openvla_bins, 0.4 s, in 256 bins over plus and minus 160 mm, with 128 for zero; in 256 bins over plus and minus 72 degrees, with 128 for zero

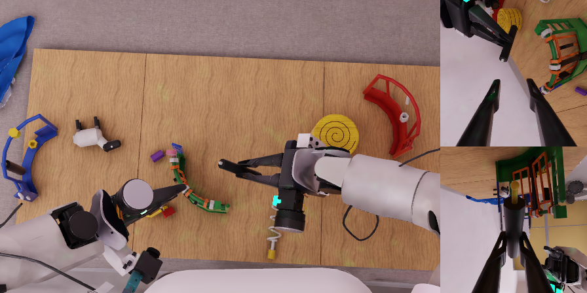R 38 36 918, -81 -1 59, -18 95 -24, 13. L -65 69 857, 76 -28 59, -46 41 79, 28. Camera 1058, 0 -18 -98

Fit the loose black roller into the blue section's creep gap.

128 128 128 128 128 128 0 157 134 119 158 126 167 171
